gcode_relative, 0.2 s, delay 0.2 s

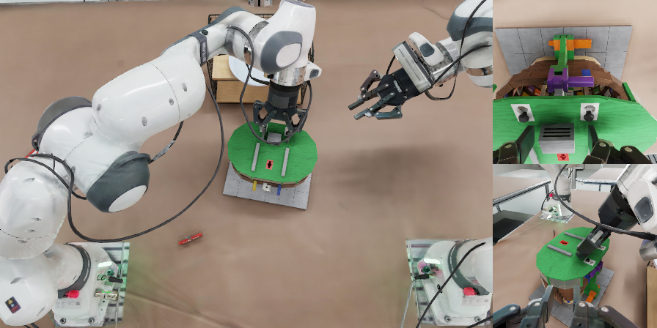R 365 -229 280, -27 82 -50, 95 32 1, 23. L 333 -31 196, -48 11 -87, -22 -98 -1, 58. Camera -41 28 1065, 32 2 -95, -1 -100 -3

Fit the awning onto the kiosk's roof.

T1 G91 G1 X0.0 Y0.0 Z0.0 A0.0 B0.0 C0.0 S23.8
T2 G91 G1 X8.8 Y18.6 Z14.7 A-0.1 B0.0 C-0.6 S57.8
